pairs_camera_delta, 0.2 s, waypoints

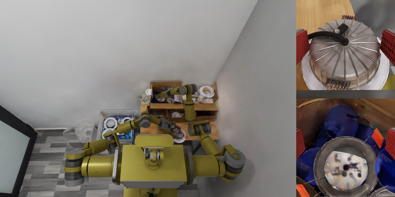R 96 -39 1376, -38 4 92, 79 -50 35, 82. L 245 276 1279, 77 46 44, -17 81 -55, 76. Camera 1258, 0 -56 -83

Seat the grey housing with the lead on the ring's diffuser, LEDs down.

R: position x=+0 y=+0 z=+0 grip=+1 | L: position x=+0 y=+2 z=+2 rotation rx=-0.2 ry=+0.0 rz=-0.4 grip=-5
